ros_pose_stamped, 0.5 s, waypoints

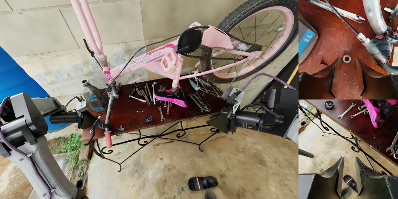R 344 -194 150, 50 76 -42, 83 -55 0, 23. L 374 389 23, 46 -74 -50, -85 -53 0, 32. Camera 54 -2 558, 68 14 -72, 13 -99 -7
right_pose: {position: {x: 0.3441, y: -0.1937, z: 0.1504}, orientation: {x: -0.742, y: -0.397, z: -0.476, w: 0.255}}
right_gripper: {position: 0.0231}
left_pose: {position: {x: 0.3743, y: 0.3894, z: 0.0234}, orientation: {x: 0.756, y: -0.420, z: 0.438, w: 0.244}}
left_gripper: {position: 0.0315}

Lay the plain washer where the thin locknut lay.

right_pose: {position: {x: 0.3439, y: -0.1935, z: 0.1504}, orientation: {x: -0.742, y: -0.398, z: -0.475, w: 0.255}}
right_gripper: {position: 0.0233}
left_pose: {position: {x: 0.3768, y: 0.3868, z: 0.0270}, orientation: {x: 0.752, y: -0.415, z: 0.450, w: 0.246}}
left_gripper: {position: 0.0325}
